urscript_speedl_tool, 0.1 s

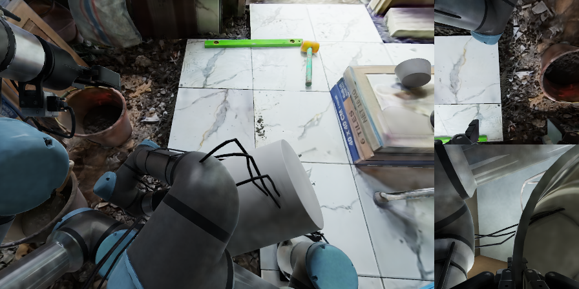R -46 492 86, 83 -56 2, 56 83 2, 8. L -290 339 323, 3 87 49, -100 1 6, 87. Camera 770, -2 90 43, 100 2 0

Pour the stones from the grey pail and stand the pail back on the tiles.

speedl(in_tool([-0.003, -0.008, 0.006, 0.00, 0.00, 0.00]), a=5) # right
rq_move(255) # right
speedl(in_tool([0.000, 0.000, 0.000, 0.00, 0.00, 0.00]), a=5) # left
rq_move(2) # left
